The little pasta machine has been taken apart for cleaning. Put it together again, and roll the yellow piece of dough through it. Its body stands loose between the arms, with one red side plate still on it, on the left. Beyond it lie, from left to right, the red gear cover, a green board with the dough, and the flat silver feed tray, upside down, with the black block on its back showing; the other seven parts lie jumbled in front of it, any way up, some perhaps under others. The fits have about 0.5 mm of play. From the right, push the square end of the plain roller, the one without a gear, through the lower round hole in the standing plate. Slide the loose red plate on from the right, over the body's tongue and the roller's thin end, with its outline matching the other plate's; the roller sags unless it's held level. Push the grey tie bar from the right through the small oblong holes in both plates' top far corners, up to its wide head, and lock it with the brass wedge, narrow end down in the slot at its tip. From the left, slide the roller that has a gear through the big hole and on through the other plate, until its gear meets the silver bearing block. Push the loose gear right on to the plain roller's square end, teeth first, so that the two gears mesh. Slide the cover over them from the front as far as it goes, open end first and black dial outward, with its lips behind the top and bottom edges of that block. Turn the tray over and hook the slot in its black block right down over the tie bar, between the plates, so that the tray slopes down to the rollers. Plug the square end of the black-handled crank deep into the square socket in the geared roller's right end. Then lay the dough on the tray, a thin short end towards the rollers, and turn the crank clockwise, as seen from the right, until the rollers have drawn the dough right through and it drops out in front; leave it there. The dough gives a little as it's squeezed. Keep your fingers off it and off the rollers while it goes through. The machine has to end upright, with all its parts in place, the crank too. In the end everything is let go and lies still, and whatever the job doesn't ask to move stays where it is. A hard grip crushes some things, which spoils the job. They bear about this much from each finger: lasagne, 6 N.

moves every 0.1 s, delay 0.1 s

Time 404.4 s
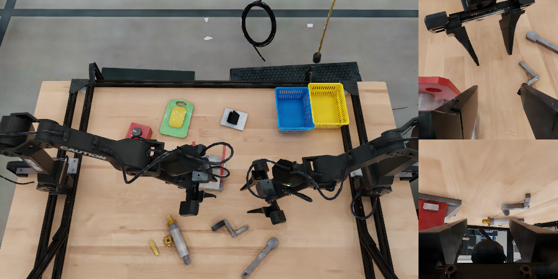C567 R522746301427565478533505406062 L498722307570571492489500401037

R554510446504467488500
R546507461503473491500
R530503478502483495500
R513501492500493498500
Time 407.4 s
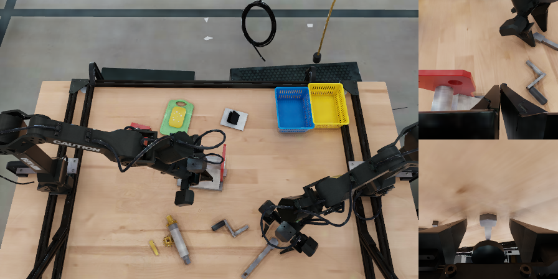C567 R538756276455577454572501431062 L494719316573568492489499401000

L460492554499502486500
L462494542501502487500
L474497524502501492500
L489499508501500496500
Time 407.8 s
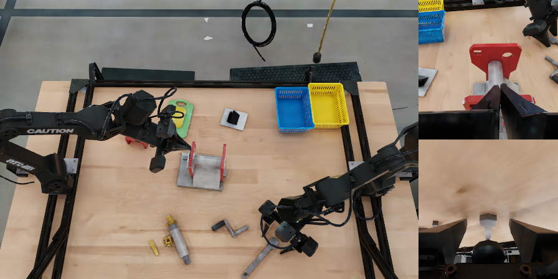C567 R538756276455577454572501431062 L480716335583555489487500401000

L498500501
hold
hold
hold
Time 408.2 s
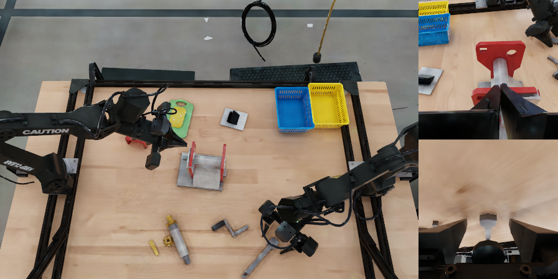C567 R538756276455577454572501431062 L478716336584553490488501401000

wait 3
L500508500
L501524500
L501535501
L500530500
L499514500
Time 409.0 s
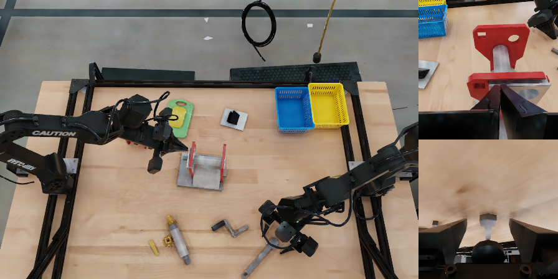C567 R538756276455577454572501431062 L478725336584553490488501401000

L500503500
hold
hold
hold
R500500500500500500460
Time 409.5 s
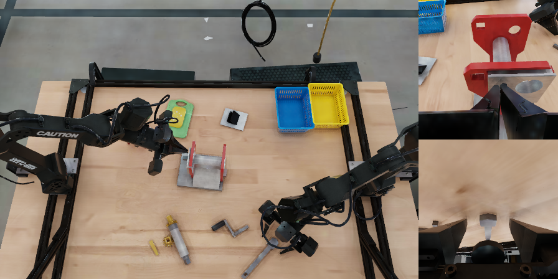C567 R538756276455577454572501431062 L478727336584553490487501401000

R499499500500501500460
R500500500500500500460
R500500501500500500470
R500500501500500500477
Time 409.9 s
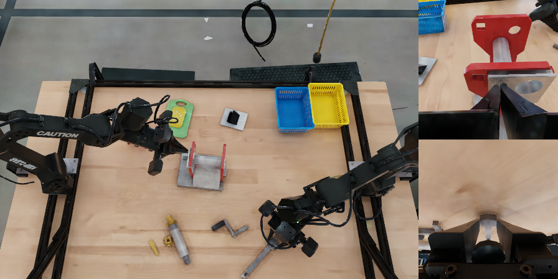C567 R538756276455577454572501430024 L478727336584553490487501401000

R500500500500500500477
R500500500500500500477
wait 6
R504485502
R508469505
R518461511
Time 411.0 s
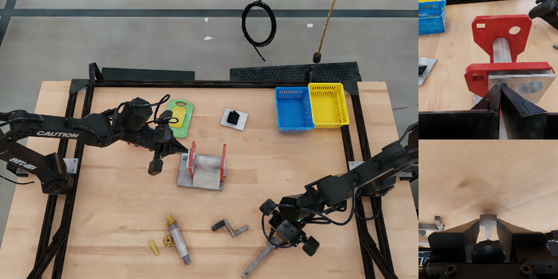C567 R539753277455577454571501430024 L478727336584553490487501401000

R526462516
R531465518
R533466519
R533466519
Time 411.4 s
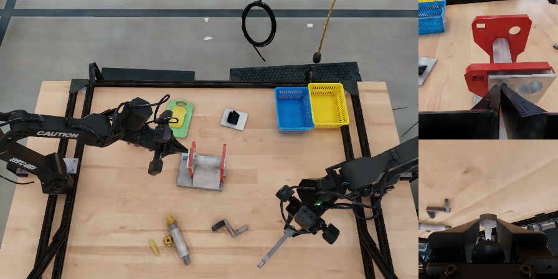C567 R549738283455577454571500430024 L478727336584553490487501401000

R532465519
R519479511
R506493503
hold
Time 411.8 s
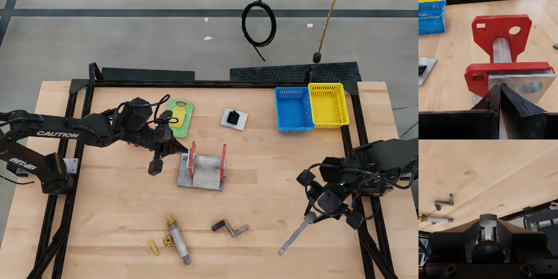C567 R559727289455576454572501430024 L478727336584553490488501401000

hold
hold
R496499505501504500490
R485499519501513499490
R471497538501525499490
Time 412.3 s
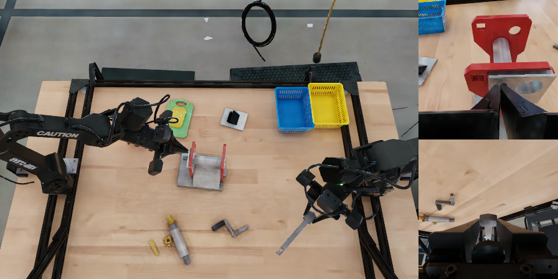C567 R558727290453577456569501428024 L478727336584553490488501401000

R464496555500535499490
R465495569500540499490
R471496576500541499490
R481496574500538499490
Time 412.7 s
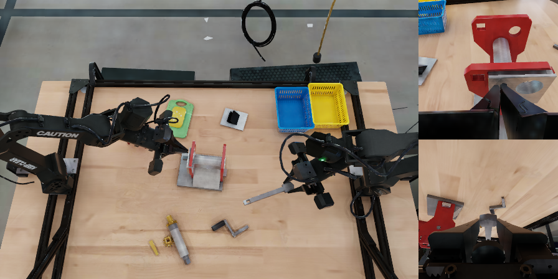C567 R545726313440578484527501404024 L478727336584553490488501401000

R490497561500531500490
R496498539500520501490
R498499516500508500490
R499499503
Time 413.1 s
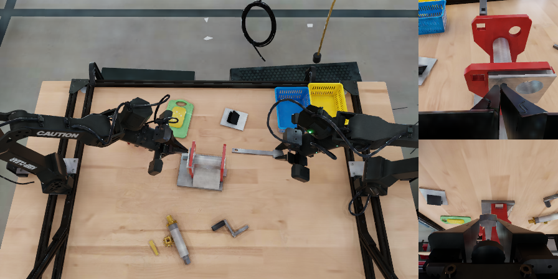C567 R541725334438578507490501401024 L478727336584553490488501401000

hold
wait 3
R499501500
R499502501499499500490
R498501501
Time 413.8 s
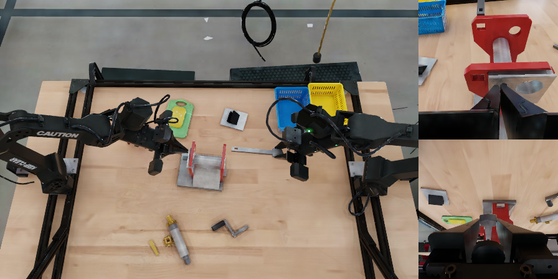C567 R540725334438578507490501401024 L478727336584553490488501401000

R497500500
R496500500
R496499500
R496500501
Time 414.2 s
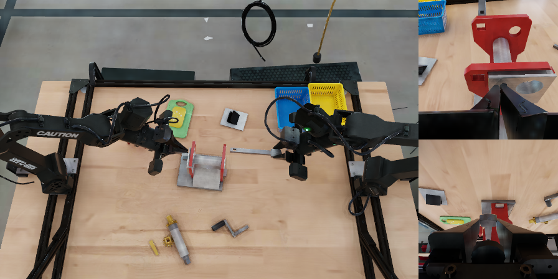C567 R539725334438579506491500400024 L478727336584553490488501401000

R496499501
R497500500
R497499500
R497499500
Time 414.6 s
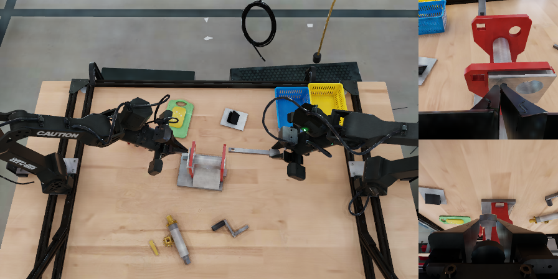C567 R538726334438579506491500400024 L478727336584553490488501401000

R497500501
R496500501
R496500501
R496500500
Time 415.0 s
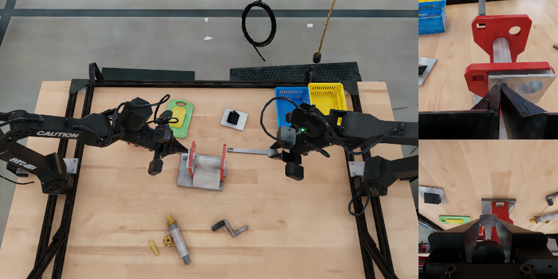C567 R537726334438579506491500400024 L478727336584553490488501401000

R497499501
R497500500
R497500501
R497499501
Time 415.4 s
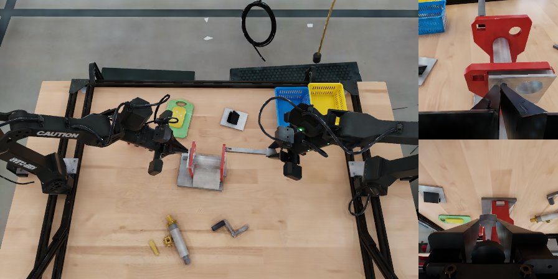C567 R536726335439579506491500400024 L478727336584553490488501401000

R496499500
R500500500
R500500500
hold
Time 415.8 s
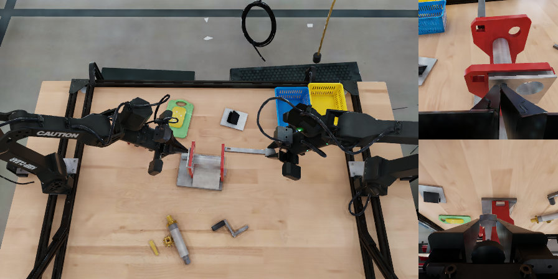C567 R535726335439579506490500400024 L478727336584553490488501401000

hold
hold
R499499501
R498498501
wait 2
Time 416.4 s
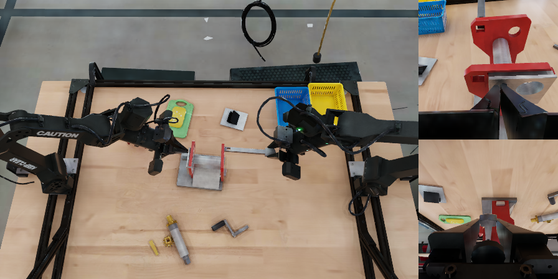C567 R535726335439579506490500400024 L478727336584553490488501401000

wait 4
R500499500
R502499500
R502499500
hold
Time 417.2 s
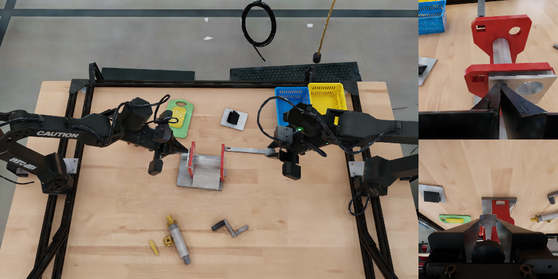C567 R535725335438579506490500400024 L478727336584553490488501401000

hold
R500500500
R498500500
R498500500
hold
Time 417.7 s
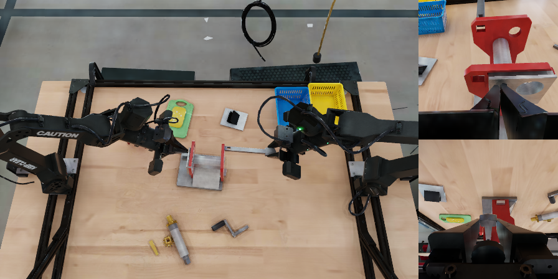C567 R535725335438579506490500400024 L478727336584553490488501401000

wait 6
R501500500
R502501500
R502502500
R501502500
hold
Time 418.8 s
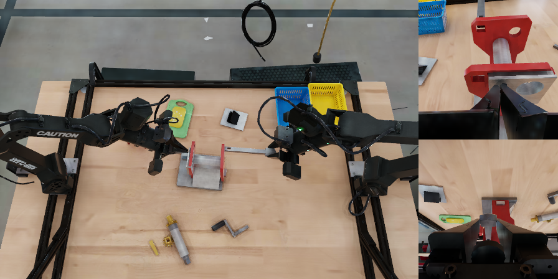C567 R536726335438579506490500400024 L478727336584553490488501401000

R500500500
R498500500
R498500500
hold
